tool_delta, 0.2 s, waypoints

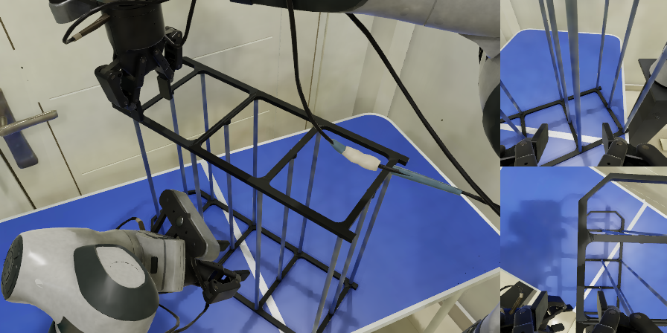R -148 416 516, 0 100 0, 59 0 81, 59. L -28 640 379, 66 64 40, 52 0 -86, 64. Camera 888, 0 73 68, 100 0 0

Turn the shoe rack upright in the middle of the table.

R500503534500500500501 L501501535500500500501
